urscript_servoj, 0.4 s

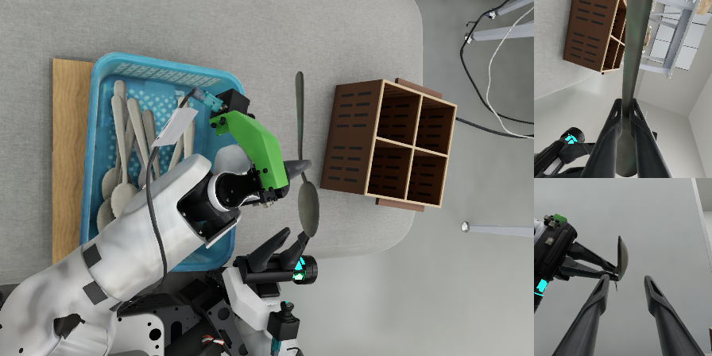R joints 10 -2 20 -3 7 -24 -68, 204 -120 210, 66 -11 74, -10 -99 -5, 31. L joints -55 3 -43 8 -121 43 28, 299 -108 237, 17 -92 -35, 20 -31 93, 8. Camera 312 193 716, -5 -47 -88, -1 -88 48
servoj([0.1712, -0.0348, 0.3415, -0.0516, 0.1172, -0.4147, -1.1815]) # right
rq_move(64) # right
servoj([-0.9516, 0.0489, -0.7494, 0.1470, -2.1136, 0.7467, 0.4937]) # left
rq_move(206) # left

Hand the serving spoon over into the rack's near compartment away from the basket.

servoj([0.1145, -0.0056, 0.3408, -0.1115, 0.1242, -0.4376, -1.0646]) # right
servoj([-0.9524, 0.0500, -0.7508, 0.1468, -2.1157, 0.7458, 0.4922]) # left
rq_move(255) # left
